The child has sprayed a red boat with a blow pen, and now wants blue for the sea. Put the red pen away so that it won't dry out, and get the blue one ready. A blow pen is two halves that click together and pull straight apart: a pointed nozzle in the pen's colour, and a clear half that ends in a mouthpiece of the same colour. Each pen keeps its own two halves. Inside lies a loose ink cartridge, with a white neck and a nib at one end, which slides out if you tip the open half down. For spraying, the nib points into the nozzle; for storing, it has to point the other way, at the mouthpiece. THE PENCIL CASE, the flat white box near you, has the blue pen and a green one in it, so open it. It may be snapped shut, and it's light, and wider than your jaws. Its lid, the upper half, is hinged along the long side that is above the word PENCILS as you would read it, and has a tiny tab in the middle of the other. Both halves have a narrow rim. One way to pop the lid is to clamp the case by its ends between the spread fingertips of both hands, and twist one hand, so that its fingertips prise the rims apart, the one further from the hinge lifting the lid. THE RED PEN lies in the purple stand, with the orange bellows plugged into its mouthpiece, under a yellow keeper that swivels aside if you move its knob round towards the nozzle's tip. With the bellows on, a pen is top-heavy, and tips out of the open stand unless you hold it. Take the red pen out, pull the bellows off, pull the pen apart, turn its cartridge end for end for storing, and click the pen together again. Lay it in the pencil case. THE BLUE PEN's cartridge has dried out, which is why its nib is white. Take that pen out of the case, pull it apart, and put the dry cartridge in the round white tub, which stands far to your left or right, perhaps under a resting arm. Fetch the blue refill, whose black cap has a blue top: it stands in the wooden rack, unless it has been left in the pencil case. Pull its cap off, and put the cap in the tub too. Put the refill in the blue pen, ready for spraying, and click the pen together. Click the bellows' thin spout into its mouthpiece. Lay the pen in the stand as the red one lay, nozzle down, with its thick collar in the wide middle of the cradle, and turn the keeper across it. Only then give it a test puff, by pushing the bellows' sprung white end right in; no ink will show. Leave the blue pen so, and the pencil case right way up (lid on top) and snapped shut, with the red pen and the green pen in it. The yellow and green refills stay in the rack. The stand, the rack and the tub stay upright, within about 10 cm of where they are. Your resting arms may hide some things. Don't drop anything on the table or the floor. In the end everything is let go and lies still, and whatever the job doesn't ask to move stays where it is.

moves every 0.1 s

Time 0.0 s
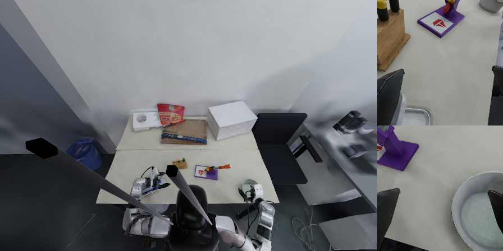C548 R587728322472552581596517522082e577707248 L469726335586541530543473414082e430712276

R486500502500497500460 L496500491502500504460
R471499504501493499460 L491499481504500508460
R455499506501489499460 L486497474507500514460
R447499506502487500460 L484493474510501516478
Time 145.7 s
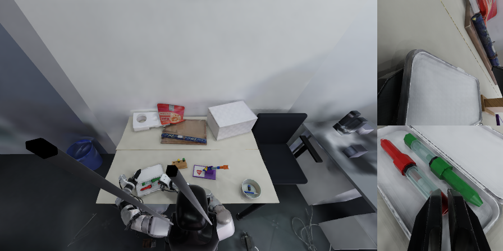C548 R449750340415545529533501594003e524712305 L412745354520533592553417518081e430710281

R504509498499500497500 L507493497507514511500
R504509498499500497500 L507494496507514512500
R504509498498500497500 L510489490510522521500
R504509497498500497500 L512484485513529529500
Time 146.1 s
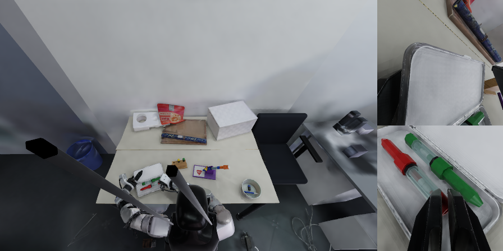C548 R449750340415545529533501594003e524712305 L416740352536525590568427493081e429708282

R504509497498500497500 L514483477514534536500
R504508497499500497500 L515487470512534539500
R504508497499500497500 L517484463504533531500
R504508498 L521478462498531521500
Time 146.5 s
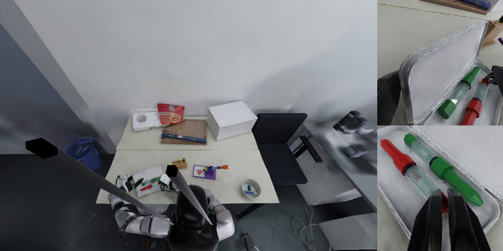C548 R449750340415545529533501594003e524712305 L420735341558535574580460456081e426704277

R504508499 L522481469494523511500
R504508499 L522486478495516506500
R504508499 L520490483496511505500
R504507499 L518492484496509506500
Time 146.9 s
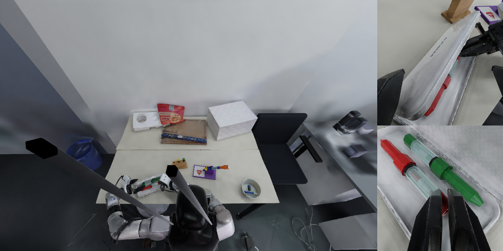C548 R449750340415545529533501594003e524712305 L427732330568547557573463443081e423696269

R504508499 L511492492499505504500
R504508499 L505493500501502502500
R513497495 L499495504
R522486491 L497499502
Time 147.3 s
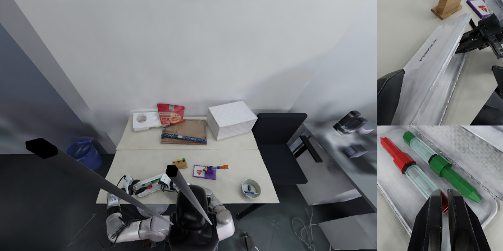C548 R452750340417547529533500594003e528712305 L431730329569549553571464440081e422693267

R534482486498501499500 L496499502
R539480488499503502500 L496500502500498502500
R540477489500503504500 L500504493498500504500
R541477491501504504500 L504509484496502506500
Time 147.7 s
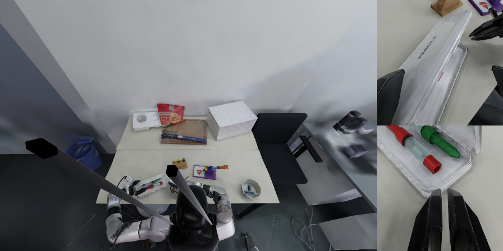C548 R469747337420551532538501593003e545713307 L431732327569552551572464440081e422692266

R523481493500502505500 L506510480497503506500
R506484496500500505500 L507508482499503507500
R496488500501500504500 L507517483499502507500
R497491502501500503500e500503498 L508527482499501507500
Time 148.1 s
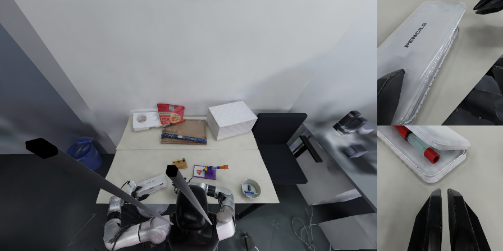C548 R473745335420550533539502592003e552712306 L435737320567557547571466439081e423690261

R498492503501501503500 L504526489500500505500
R499492504502501503500 L500524491498500503500
R498493502 L496520495498499503500
R498495501 L495522492497499502500
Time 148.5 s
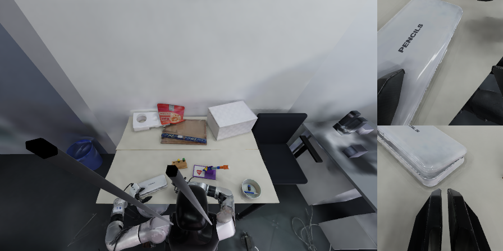C548 R473743335419548533539502592003e552713305 L438742319568557547570469436081e423694260

R499498501 L494519491496498502500
L493513492496498502500
L494507495497499503500
L494507495497499503500
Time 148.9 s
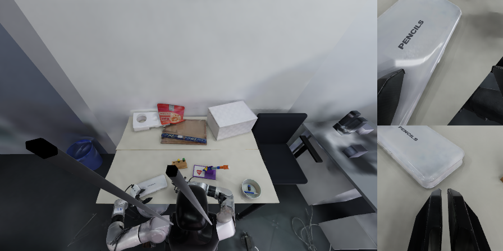C548 R473743336419548534539501592003e552713305 L438745318568557547571468437081e423695259

L494507495497498502500
L494507495497498502500
L495506495497498502500
L495506496497499502500
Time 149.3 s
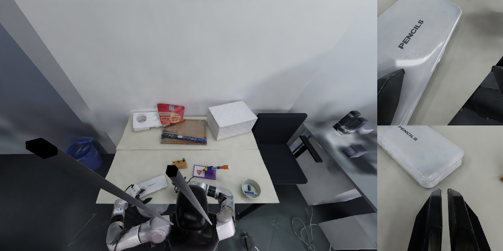C548 R473743336419548534539501592003e552713305 L437745318567557547571469436081e423695259

L496505497498499501500
L496505497498499501500
L497505497498498501500
L497505497497498501500
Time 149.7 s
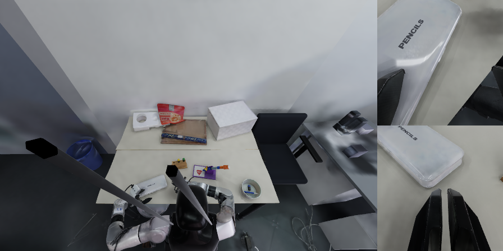C548 R473743336419548534539501592003e552713305 L437745318567558546570469436081e423696260

L497505497497498501500
L498507496497498501500
L498509496498498501500
L498510496498498501500
L498512495497498501500
L498512494496498500500
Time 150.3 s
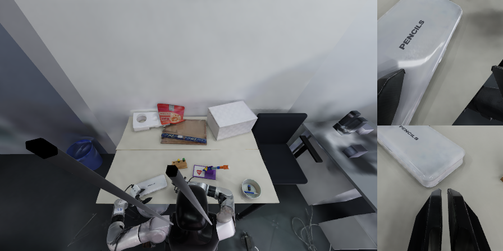C548 R473743336419548534539501592003e552713305 L437745318567557548571471435080e424696260

L498511493495498500500
L498511492495498500500
L498511492495498500500
L498511492495498501500
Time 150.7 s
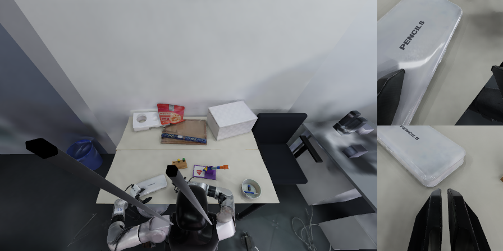C548 R473743336419548534539501592003e552713305 L437745319567556548570472435080e424697260

L498511492494498500500
L498511492494498500500
L498511492494498500500
L498511491494498501500
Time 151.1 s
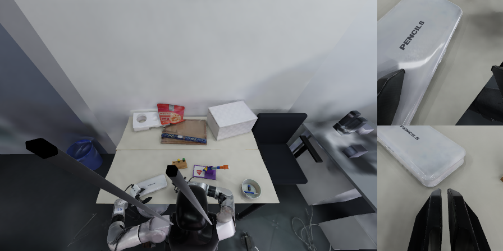C548 R473743336419548534539501592003e552713305 L437745319567556548570472435080e424697260

L498511491494497501500
R507496499500500500533 L498495495494497501500
R513493497500500500533 L498480497494498500500
R519488494499499500520 L478466490495498498500
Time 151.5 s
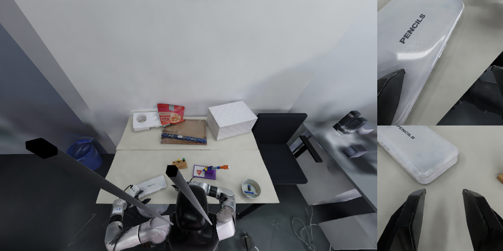C548 R475742335419547534539501592032e554713305 L435745316564562545573469439080e423693259

R522487493 L460453488502499497500
R522487493 L467461497506499499500
R518489492 L484477502506499499500
R510493494 L499489505505500499500
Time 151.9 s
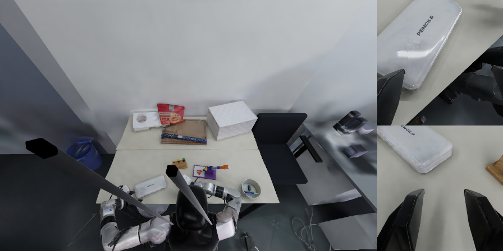C548 R483738334419548534539501592035e561709303 L426735312565562545573467440080e423688258

R504496496 L501492505504501499500
R501498498 L500493504503501499500
L501494503503500499500
L500496503
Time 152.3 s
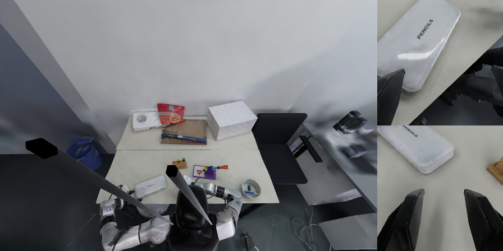C548 R483737333418547533538501592035e562709303 L425734313565561546573468439080e423687259

L501497503
hold
hold
hold
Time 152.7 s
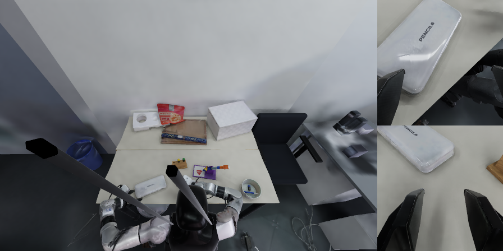C548 R484737333419548533539502592035e563709303 L425733313565560546573468439080e423687258

hold
hold
hold
hold
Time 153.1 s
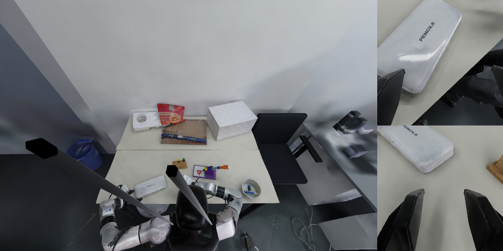C548 R484737333419548533539502592035e563709303 L425733313565560547573468439080e423687258

hold
hold
hold
hold
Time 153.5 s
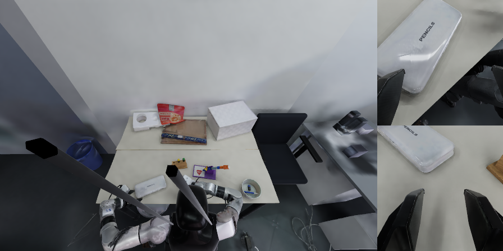C548 R484737333419548533539502592035e563709303 L425733313565560547573468439080e423687258

hold
hold
hold
hold
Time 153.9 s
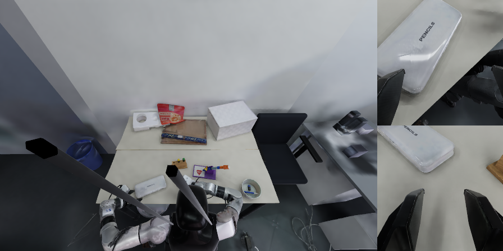C548 R484737333419548533539502592035e563709303 L425733313565560547573468439080e423687258

done
